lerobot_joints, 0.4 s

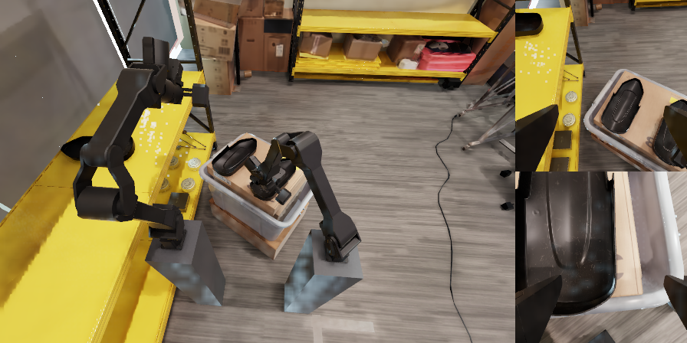R joints 42 137 61 -7 22 79, 315 -57 -69, 35 -20 -92, -62 -79 -6, 86. L joints 0 69 74 -45 1 1, 348 245 371, 76 -1 -65, -3 -100 -1, 86. Camera -254 -20 799, 61 3 -79, 7 -100 1
{"right_j1.pos": 41.6, "right_j2.pos": 136.7, "right_j3.pos": 61.4, "right_j4.pos": -6.6, "right_j5.pos": 22.3, "right_j6.pos": 78.7, "right_grip.pos": 100, "left_j1.pos": -0.4, "left_j2.pos": 69.4, "left_j3.pos": 74.4, "left_j4.pos": -45.3, "left_j5.pos": 0.5, "left_j6.pos": 1.3, "left_grip.pos": 100}

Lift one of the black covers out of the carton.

{"right_j1.pos": 40.9, "right_j2.pos": 139.0, "right_j3.pos": 62.4, "right_j4.pos": -5.3, "right_j5.pos": 22.2, "right_j6.pos": 78.5, "right_grip.pos": 49, "left_j1.pos": -3.9, "left_j2.pos": 72.4, "left_j3.pos": 79.0, "left_j4.pos": -50.5, "left_j5.pos": -6.3, "left_j6.pos": -6.5, "left_grip.pos": 48}
